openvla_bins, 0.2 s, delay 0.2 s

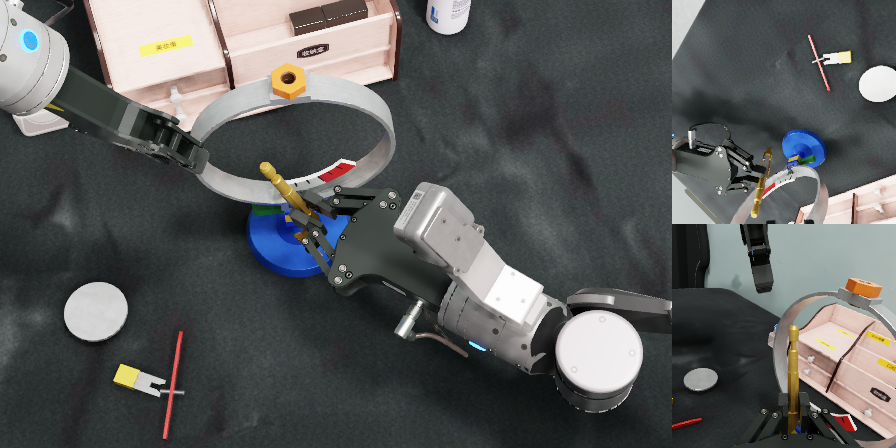R -24 -11 815, -82 -44 36, 52 -83 19, 10. L -116 -51 738, 50 29 82, -79 -24 57, 28. Camera 860, 0 -45 -89

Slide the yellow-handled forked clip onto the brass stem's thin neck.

127 122 125 127 118 155 0 123 137 132 112 115 106 95
